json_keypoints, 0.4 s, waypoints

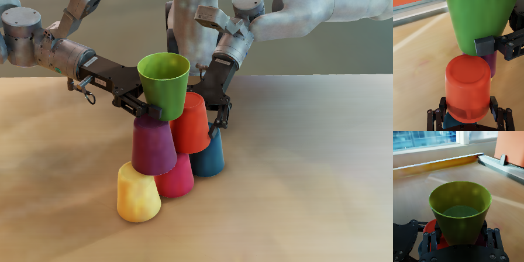R 470 -67 194, 42 89 -18, 90 -43 0, 61. L 424 -15 106, 78 -44 -44, -49 -87 0, 67. Camera 985 -29 556, -77 2 -64, 3 100 0
{"right": {"points": [419.0, -174.0, 214.7, 433.4, -50.0, 193.6, 506.4, -84.8, 193.8]}, "left": {"points": [329.9, 37.8, 158.3, 402.6, -53.1, 105.9, 445.4, 22.5, 106.2]}}

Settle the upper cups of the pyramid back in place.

{"right": {"points": [415.2, -169.5, 215.3, 434.3, -47.8, 194.4, 497.6, -77.9, 194.5]}, "left": {"points": [329.4, 37.7, 157.9, 404.1, -49.9, 105.8, 443.2, 19.3, 106.0]}}
